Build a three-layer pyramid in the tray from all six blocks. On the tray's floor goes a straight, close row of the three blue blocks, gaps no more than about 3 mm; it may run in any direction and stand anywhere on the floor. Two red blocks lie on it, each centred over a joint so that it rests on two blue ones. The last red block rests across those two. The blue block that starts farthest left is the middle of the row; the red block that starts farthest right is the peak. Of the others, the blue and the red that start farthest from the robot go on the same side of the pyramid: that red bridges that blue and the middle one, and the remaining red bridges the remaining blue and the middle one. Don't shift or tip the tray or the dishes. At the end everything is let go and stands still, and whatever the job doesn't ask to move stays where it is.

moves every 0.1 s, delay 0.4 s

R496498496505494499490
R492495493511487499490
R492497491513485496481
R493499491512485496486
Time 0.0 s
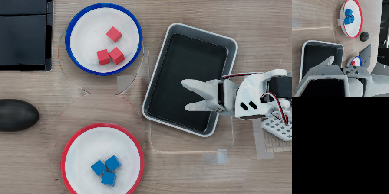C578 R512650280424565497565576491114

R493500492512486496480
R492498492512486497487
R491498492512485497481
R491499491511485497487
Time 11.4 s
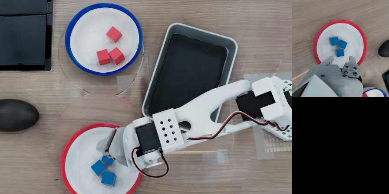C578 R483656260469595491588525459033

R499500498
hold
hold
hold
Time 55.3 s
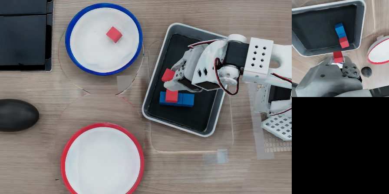C578 R508649290457590509539510592020

R512506489505484500490
R505511493503489499490
R498512497502494500490
R496511499502496500490
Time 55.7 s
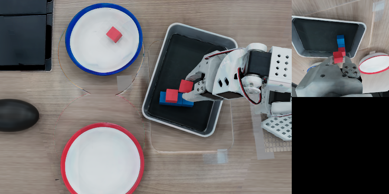C578 R515649286456590505518503598020

R498510499501497498490
R498508498501497498490
R498508498
R498508498
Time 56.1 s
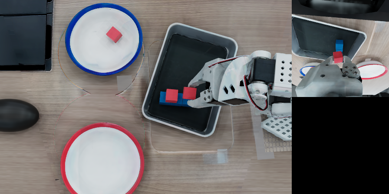C578 R517653284455589504506499600020

R499509499
R498507499
R500504498
R500502498
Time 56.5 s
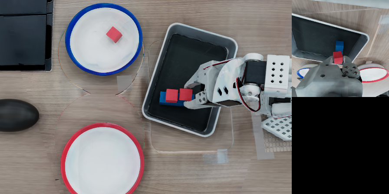C578 R515656284456590504505498600020

R500501498
R501501498
hold
hold
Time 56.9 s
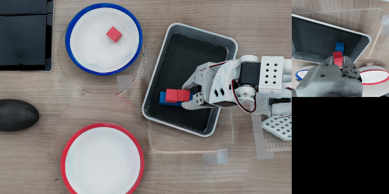C578 R515657284456590504504497600020

hold
hold
hold
R500500500500500500514
R500500500500500500513
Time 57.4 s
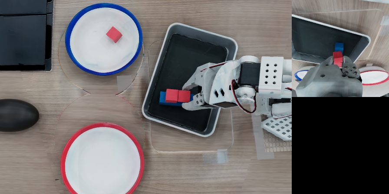C578 R515658284456590504504497600020

R500500500500500500510
hold
hold
hold
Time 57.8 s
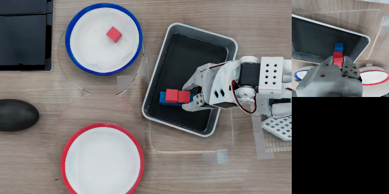C578 R515658284457590504503497600026

hold
R498490503500503502500
R496479507499507504500
R489480516498513502500
R483485522498517500500
R480494527497519498500
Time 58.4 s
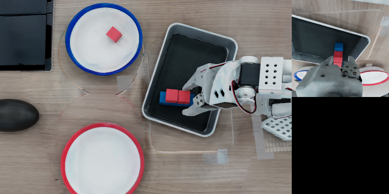C578 R515658284457590504503498600031

R478497529498518499500
R483499522498513499500
R483501522498513499500
R479502527497515499500
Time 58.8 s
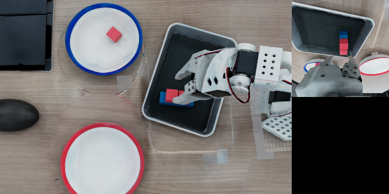C578 R510651289455589508516499599031

R486503522498512498500
R486504522498511498500
R480503526498513500500
R480506527497513499500
